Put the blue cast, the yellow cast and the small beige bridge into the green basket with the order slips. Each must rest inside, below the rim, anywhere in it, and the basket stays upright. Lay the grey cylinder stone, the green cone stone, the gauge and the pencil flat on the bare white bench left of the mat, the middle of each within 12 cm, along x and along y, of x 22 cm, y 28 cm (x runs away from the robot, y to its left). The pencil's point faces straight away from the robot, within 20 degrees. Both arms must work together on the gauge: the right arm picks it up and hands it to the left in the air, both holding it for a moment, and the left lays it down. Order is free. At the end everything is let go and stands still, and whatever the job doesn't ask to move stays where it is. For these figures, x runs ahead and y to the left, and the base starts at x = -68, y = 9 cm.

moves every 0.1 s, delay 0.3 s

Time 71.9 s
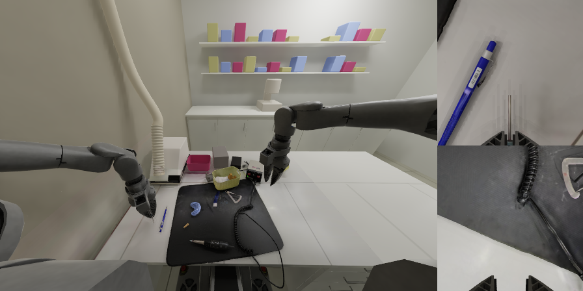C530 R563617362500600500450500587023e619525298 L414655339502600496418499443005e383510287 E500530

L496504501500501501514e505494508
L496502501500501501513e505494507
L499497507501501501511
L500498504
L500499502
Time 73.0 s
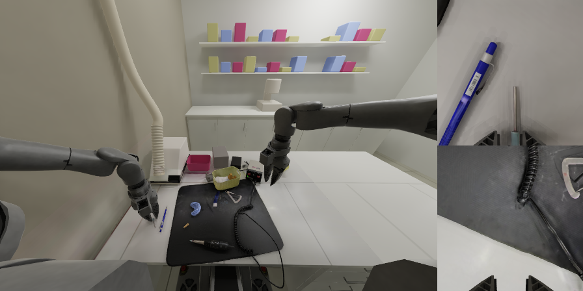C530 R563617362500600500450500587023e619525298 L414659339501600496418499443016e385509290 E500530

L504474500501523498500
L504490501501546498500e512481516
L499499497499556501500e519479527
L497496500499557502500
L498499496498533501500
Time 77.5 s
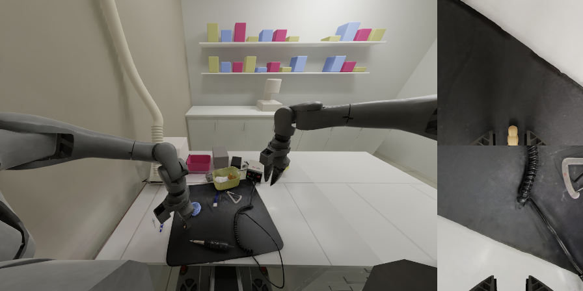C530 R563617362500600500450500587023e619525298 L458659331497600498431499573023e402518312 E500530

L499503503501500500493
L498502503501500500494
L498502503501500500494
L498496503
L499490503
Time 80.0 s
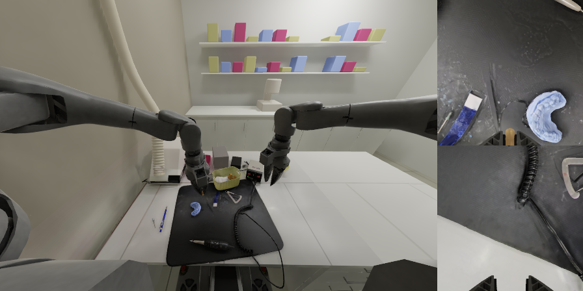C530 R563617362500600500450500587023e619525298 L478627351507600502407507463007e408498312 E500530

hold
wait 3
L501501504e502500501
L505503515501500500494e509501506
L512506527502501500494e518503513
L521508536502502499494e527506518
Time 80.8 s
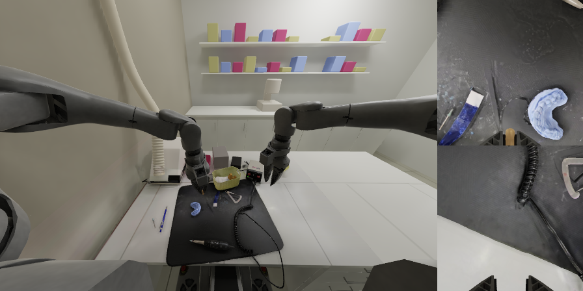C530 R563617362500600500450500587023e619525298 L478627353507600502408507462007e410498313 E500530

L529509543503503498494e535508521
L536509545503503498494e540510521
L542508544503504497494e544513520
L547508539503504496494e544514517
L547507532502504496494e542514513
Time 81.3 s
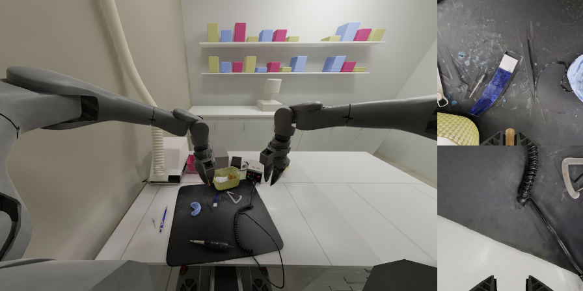C530 R563617362500600500450500587023e619525298 L486629371508599507407510464007e420500319 E500530

L544505525502503496494e537513510
L536503516501503496494e528511506
L524502507500502497494e517507503
L512502501e507504501
L505502497
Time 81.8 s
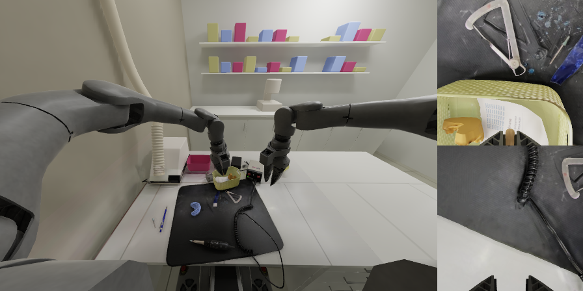C530 R563617362500600500450500587023e619525298 L508632391516598513407519468007e439506326 E500530

L503501497
L502501497
L502501497
L502500497
L501500498
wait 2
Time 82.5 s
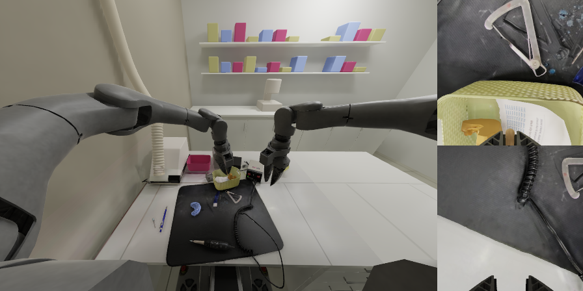C530 R563617362500600500450500587023e619525298 L511632391517598512407520469007e443507327 E500530

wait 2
L501510502
L503521504
L505531506501501501494
L504537506
L503529504
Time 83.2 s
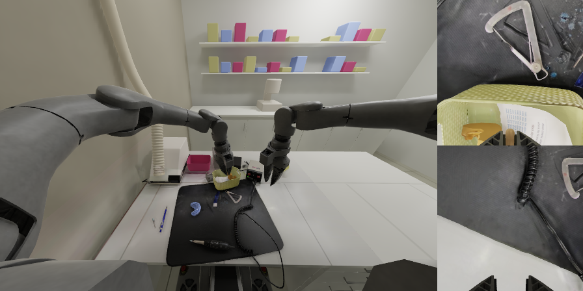C530 R563617362500600500450500587023e619525298 L513635391518598512407521469007e445510327 E500530

L503530504
L504534507
L503530504
L502515500500501501514
L500505500501501501513
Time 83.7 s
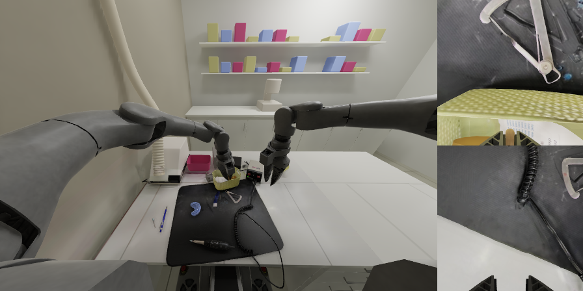C530 R563617362500600500450500587023e619525298 L515650395517598512407520469007e452519328 E500530

L498502502501500501511
L498501503
L497500504
L497500503
L498501502
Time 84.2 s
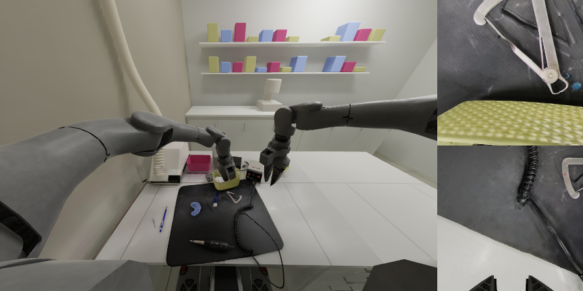C530 R563617362500600500450500587023e619525298 L516654394517598512407520470018e455523328 E500530

L498494500
L497488499
L495476498
L495467497
L495453495
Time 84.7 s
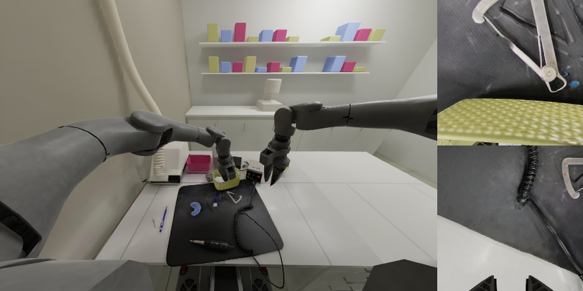C530 R563617362500600500450500587023e619525298 L515653394516598512406519471018e453520328 E500530

L493443494
L482449487499500500500
L472460481498500501500
L481478487
L493491497
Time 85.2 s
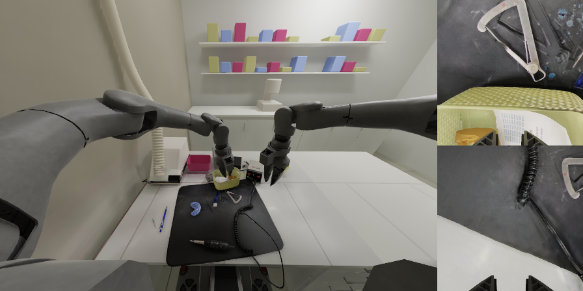C530 R563617362500600500450500587023e619525298 L510633389515598512406518471018e444509327 E500530

L500498498
L500499498
L500499498
L501499498
hold
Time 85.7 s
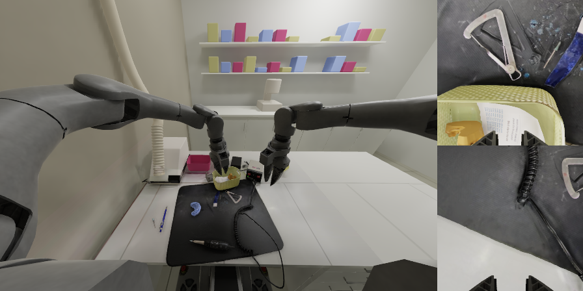C530 R563617362500600500450500587023e619525298 L505628386514598511406517471018e437503325 E500530

hold
hold
L490504495499500502500e495501499
L464515482497501505500e480502497
L436527465494501507500e462505492
L420532450493502508500e450507486
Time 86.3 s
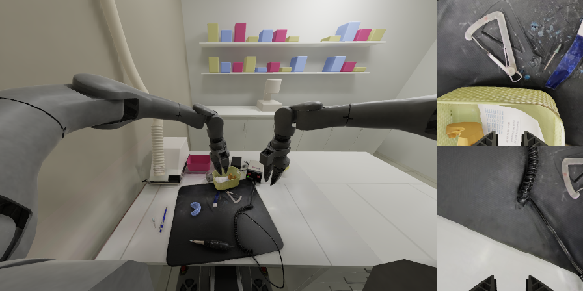C530 R563617362500600500450500587023e619525298 L504627385514598510406516470018e435503324 E500530

L424529442492503507500e448507482
L441522445493502505500e455507481
L464513462496501503500e470506486
L485504485e487503493
L495500499
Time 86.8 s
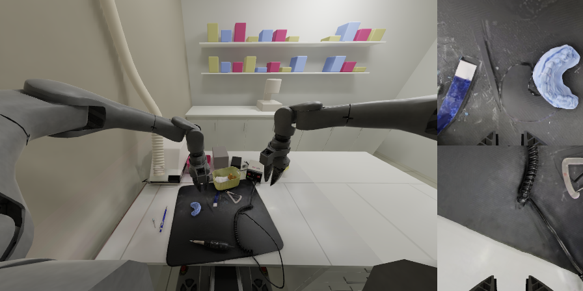C530 R563617362500600500450500587023e619525298 L470642360502600497404501472018e417505319 E500530

L497500503
L498500503
L498500503
L498500503
L499500502
hold
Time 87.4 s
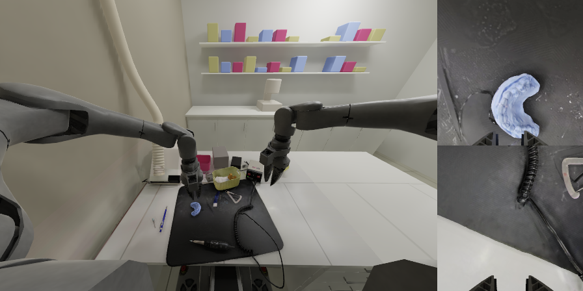C530 R563617362500600500450500587023e619525298 L467643356501600495404500472018e411506316 E500530

hold
hold
L501507495500501500524
L503514490500501500524
L505524487499500500527
L504530488499500500516e510511508
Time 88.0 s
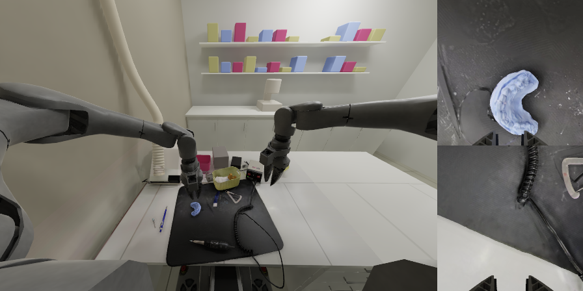C530 R563617362500600500450500587023e619525298 L466643356500600496404499473029e412507317 E500530

L503532491499500500508e512512509
L502530498
L501523499
L500516498
L501508499
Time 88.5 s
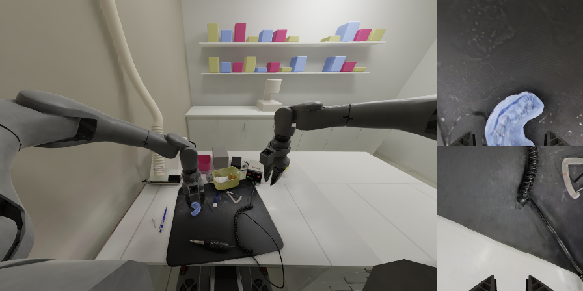C530 R563617362500600500450500587023e619525298 L467656353500600496404499473055e414511319 E500530

L501505499
L501503499
L500503499
L500502499500500500477
L500502499500500500477
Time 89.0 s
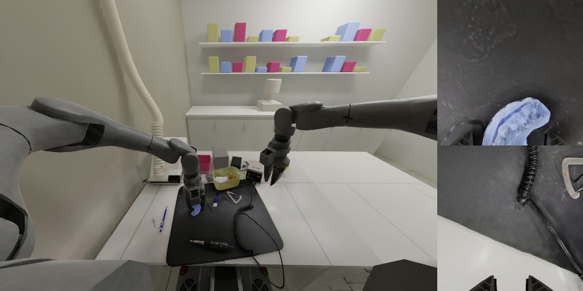C530 R563617362500600500450500587023e619525298 L467660352500600496404499473055e416514320 E500530

L500501499500500500491
L501501499500500500494
L501501499500500500494
L501501499500500500494
L501495499500500500461
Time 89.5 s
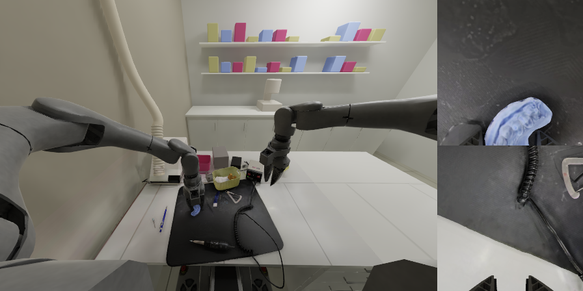C530 R563617362500600500450500587023e619525298 L467660352500600496404499473039e416514320 E500530

L501489499
L500473500
L501461501
L509465508
L514475514502500499490
L520476520503500499490
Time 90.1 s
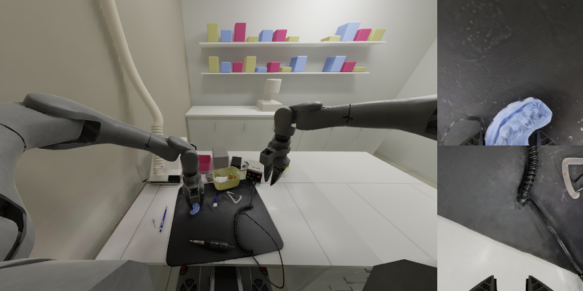C530 R563617362500600500450500587023e619525298 L467652352499600496404498473039e415510319 E500530

L524472525504499499490
L526470528504499500490e524479506
L526470528504499500490e527478506
L526469530505499500490
L527469529504499499490
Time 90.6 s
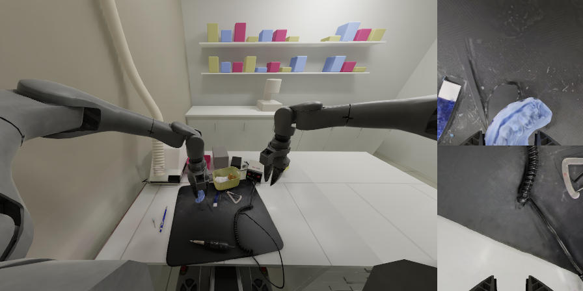C530 R563617362500600500450500587023e619525298 L476640362500600501404500472039e419503320 E500530

L517481517
L507493504e508493500
L503498497e504495499
L502497499
L503497498
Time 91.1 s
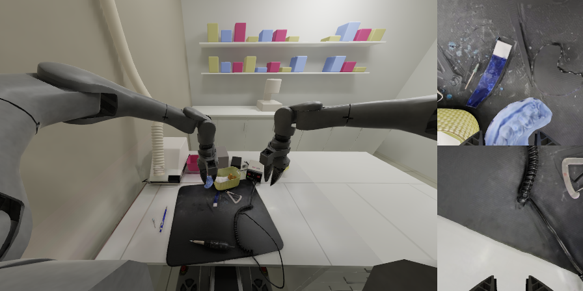C530 R563617362500600500450500587023e619525298 L485630373500600506404502471039e428498321 E500530

L503497498
L502498499
L502499499
hold
hold
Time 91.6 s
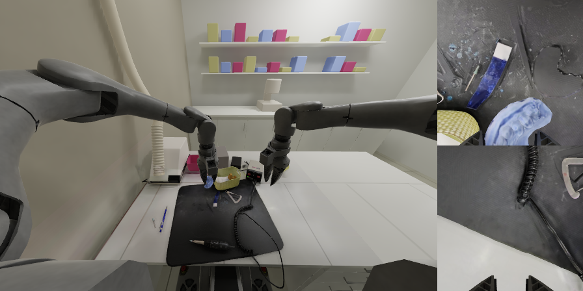C530 R563617362500600500450500587023e619525298 L485630372500600506404502471039e430497322 E500530

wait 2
L503501507501500500490e505502502
L512504522503499501490e517507507
L524509537505499501490e531515512
L534513544507499501490e541522513
L539514542507499500490e544525511
L537513532505499500490e540523507
L525510520503500500490e527517504
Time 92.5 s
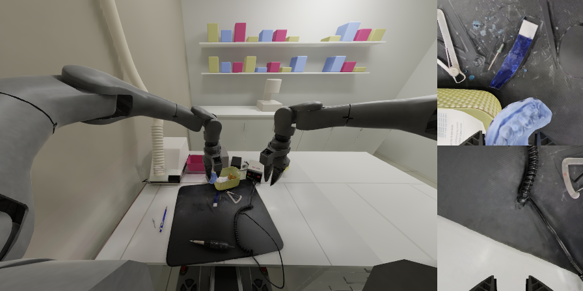C530 R563617362500600500450500587023e619525298 L494631386500599512405504469039e438501324 E500530

L511508507e512508502
L501505502
L498503501
L497503501
L497503501
